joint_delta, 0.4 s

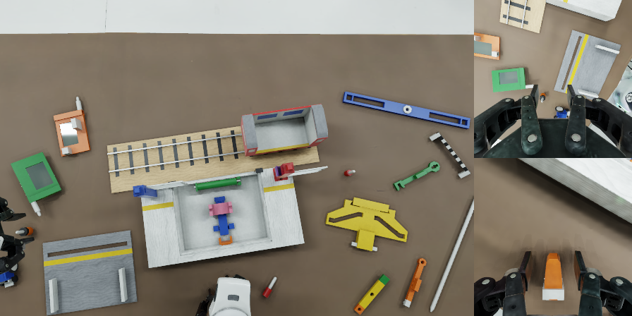R joints 86 4 -26 -142 -6 156 30, 260 46 18, 15 12 -98, 60 -80 -1, 48. L joints -18 -27 11 -130 5 104 60, 416 402 257, -1 -1 -100, -91 -40 1, 44. Camera 454 15 873, 15 -1 -99, 0 -100 1

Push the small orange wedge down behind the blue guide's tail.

R499507500506502500497499 L500502500503500499500499
